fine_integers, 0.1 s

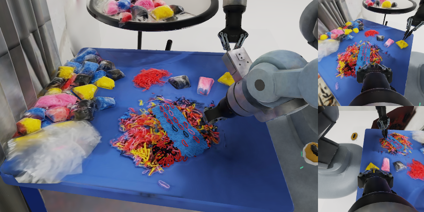R 238 -117 45, 0 57 -82, 100 0 1, 6. L 336 145 42, 30 -49 -82, -86 -52 0, 14. Camera 420 707 558, 4 -77 -64, -100 -6 1
23807,-11733,4462,-18702,-18821,-5908,649,33581,14521,4163,23867,-13476,7590,1444

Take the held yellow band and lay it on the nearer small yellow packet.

22984,-12642,3078,-18688,-18779,-5867,28,34698,17515,3541,24842,-12184,7883,1550
